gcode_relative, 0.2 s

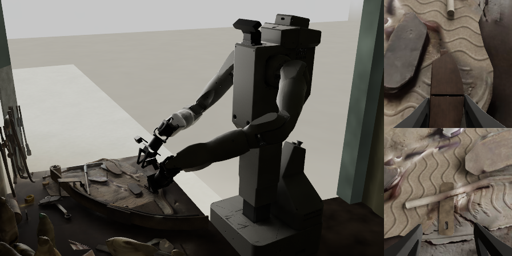R 680 -56 52, 69 6 -72, -2 -99 -10, 56. L 706 147 27, 11 -66 -74, -98 -17 1, 37. Base. Camera 1308 1592 876, -45 -82 -34, -88 48 0

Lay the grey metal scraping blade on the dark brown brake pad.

T1 G91 G1 X2.9 Y-1.7 Z-1.9 A-0.4 B-0.1 C-0.4 S55.0
T2 G91 G1 X0.4 Y3.4 Z-2.1 A-0.2 B0.2 C-2.8 S0.0
